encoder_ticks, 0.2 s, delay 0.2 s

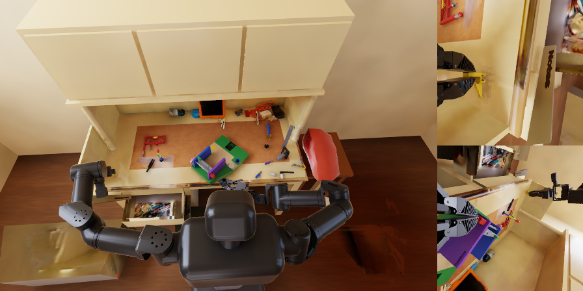R joints 113 -119 -70 -126 -24 -4 -22, 370 9 98, 52 83 -17, 78 -39 50, 0. L joints -85 78 -86 -66 -96 -54 8, 487 631 51, 48 6 -88, -14 99 -1, 9. Camera -165 36 1249, 55 -2 -83, -5 -100 -1
3332,695,1250,612,1771,2000,1796,0,1086,2930,1072,1300,955,1429,2134,9

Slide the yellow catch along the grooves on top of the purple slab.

3332,695,1250,612,1771,2000,1796,0,1031,2938,1093,1285,935,1360,2134,0
